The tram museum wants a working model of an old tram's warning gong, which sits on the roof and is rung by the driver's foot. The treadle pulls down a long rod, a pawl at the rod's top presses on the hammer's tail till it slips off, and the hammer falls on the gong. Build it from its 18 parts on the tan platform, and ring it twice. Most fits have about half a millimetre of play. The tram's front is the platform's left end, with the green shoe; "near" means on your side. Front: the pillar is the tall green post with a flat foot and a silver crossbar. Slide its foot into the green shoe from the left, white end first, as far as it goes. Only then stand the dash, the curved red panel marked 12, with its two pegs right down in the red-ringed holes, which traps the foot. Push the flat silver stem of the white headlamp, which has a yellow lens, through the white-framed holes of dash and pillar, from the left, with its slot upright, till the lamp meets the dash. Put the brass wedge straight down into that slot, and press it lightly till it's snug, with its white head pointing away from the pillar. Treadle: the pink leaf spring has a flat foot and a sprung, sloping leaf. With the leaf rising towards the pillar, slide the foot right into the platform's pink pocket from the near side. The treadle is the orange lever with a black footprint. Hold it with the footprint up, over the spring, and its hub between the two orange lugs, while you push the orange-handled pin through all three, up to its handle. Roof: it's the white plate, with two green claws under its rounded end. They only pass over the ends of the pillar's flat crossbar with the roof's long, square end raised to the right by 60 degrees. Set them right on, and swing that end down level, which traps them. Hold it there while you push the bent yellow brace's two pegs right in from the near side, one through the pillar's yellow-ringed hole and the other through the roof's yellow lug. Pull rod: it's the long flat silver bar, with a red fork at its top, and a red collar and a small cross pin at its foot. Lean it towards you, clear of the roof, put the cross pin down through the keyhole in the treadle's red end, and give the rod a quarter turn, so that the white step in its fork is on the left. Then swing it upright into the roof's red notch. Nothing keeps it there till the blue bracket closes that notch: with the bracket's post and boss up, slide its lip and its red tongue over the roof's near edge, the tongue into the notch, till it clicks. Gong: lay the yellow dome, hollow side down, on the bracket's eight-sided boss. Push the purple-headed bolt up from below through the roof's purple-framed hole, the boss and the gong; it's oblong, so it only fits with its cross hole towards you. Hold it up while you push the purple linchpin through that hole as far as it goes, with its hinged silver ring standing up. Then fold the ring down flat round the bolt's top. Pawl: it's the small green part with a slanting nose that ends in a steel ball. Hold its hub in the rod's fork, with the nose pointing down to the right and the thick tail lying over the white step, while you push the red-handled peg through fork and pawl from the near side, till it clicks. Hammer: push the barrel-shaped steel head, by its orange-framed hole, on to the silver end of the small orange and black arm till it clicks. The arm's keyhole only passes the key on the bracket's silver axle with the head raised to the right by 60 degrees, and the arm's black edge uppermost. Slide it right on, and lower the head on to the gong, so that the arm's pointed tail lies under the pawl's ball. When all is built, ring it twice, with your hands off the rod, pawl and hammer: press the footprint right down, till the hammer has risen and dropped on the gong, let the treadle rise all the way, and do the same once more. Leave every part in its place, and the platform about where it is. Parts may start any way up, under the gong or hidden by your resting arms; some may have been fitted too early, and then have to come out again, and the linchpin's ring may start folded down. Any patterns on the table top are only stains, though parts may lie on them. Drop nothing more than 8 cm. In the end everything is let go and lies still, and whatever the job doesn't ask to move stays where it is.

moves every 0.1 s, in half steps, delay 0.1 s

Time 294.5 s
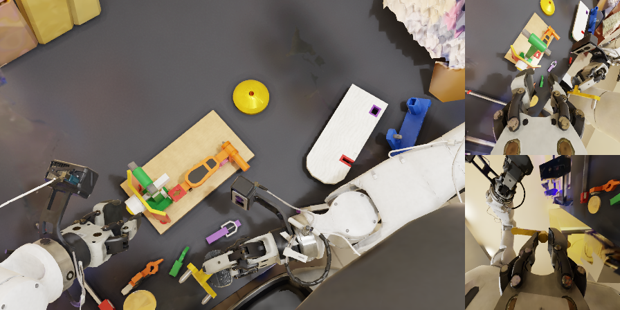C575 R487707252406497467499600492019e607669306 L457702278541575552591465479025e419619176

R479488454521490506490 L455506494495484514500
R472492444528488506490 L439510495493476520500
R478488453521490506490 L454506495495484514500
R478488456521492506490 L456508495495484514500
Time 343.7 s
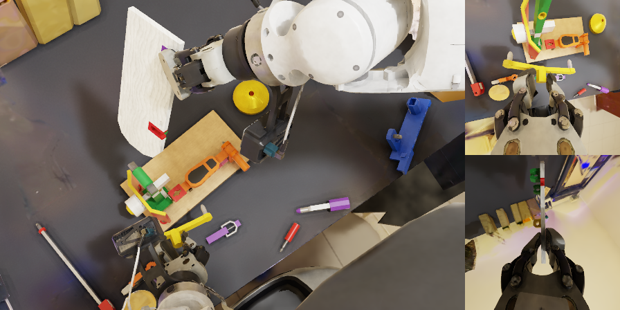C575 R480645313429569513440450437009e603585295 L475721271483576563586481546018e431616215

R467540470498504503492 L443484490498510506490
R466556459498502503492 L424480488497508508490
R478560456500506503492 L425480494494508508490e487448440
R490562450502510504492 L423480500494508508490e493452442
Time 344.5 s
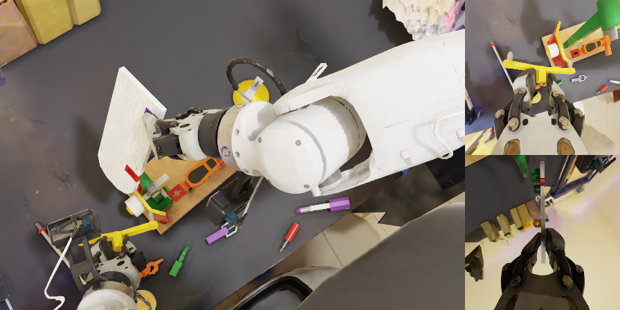C575 R474664299426562528436449443009e588588299 L450715270488581558594490534018e429598199

R507544458504508501492 L447486510496502505490
R504522475 L447486510495504504490e502488481
R501502496 L440486510492508504490e502486481
L426480515492504507490
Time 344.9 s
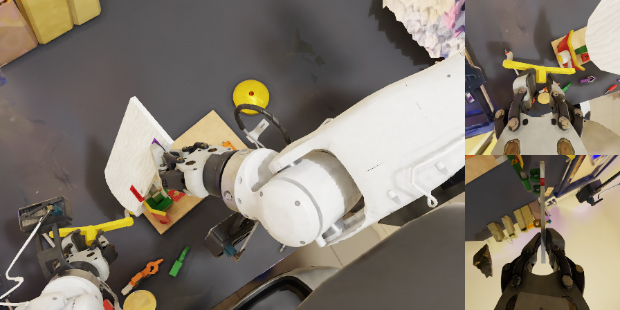C575 R474670293427561531434450444009e582589299 L439712272488583554595494530018e431594196

L453488510495502504490
L460490510498504503490
L464492505495504504490
L462490507495502504490
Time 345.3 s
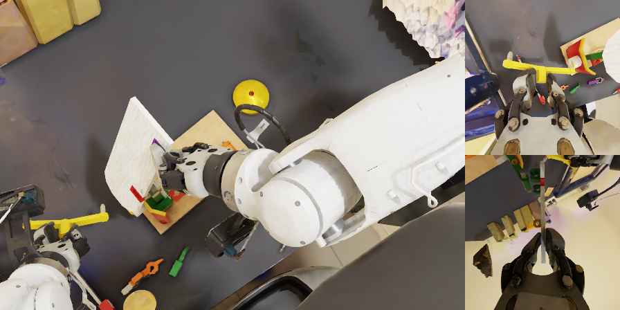C575 R474670293427561531434450444009e582589299 L430710274488585551596497527018e432592195

L470492507496504502490
L474494505
L480496503498502503490
L483496502
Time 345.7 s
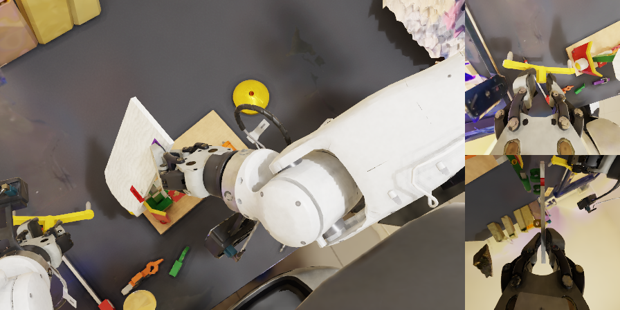C575 R474670293427561531434449445009e582589299 L425709275488586550597499526018e432591195

L483496502e496504495
L483496502497502500490e495504494
L486496502
L492498504
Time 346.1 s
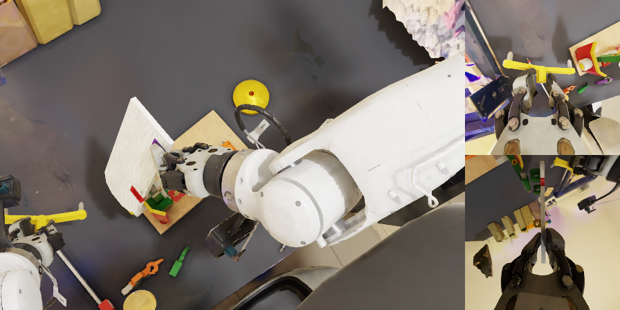C575 R475670293427561531434449445009e582589299 L423708275488587548597500524018e432591195

L496500502
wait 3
R503504502
R506508505500498503492
R506508505
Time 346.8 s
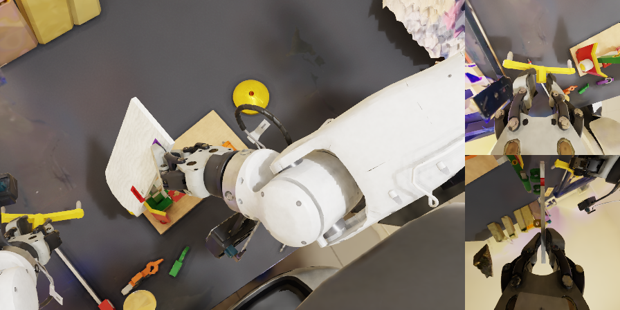C575 R475670294426560531435449444009e583589300 L422708275488587548597500524018e432591195

R510508507
R510506507
R506506505
R506506505
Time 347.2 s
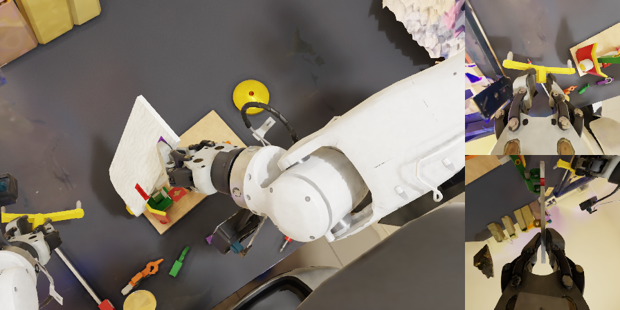C575 R477671295426560531435449444009e584590300 L422708275488587548597500524018e432591195

R507506508
R505506506
R506506505
R508506506
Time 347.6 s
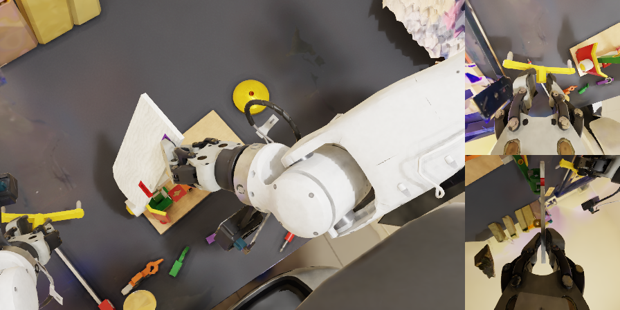C575 R478672296426560531435449444009e585590301 L422708275488587548597500524018e432591195

R506506505
R506506505
R508506506
R506506505
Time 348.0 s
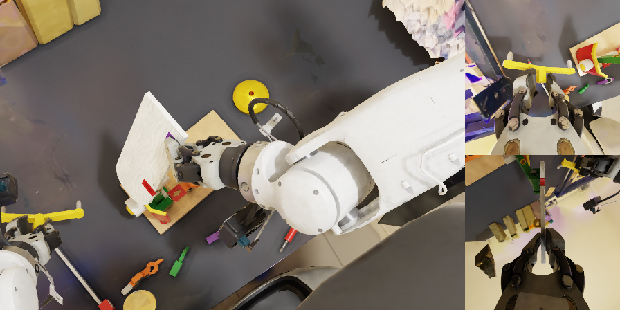C575 R479673297426560531435449444009e586591301 L422708275488587548597500524018e432591195

R503502502
R500502500
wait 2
R503504502498500503492
R508506506494500508492
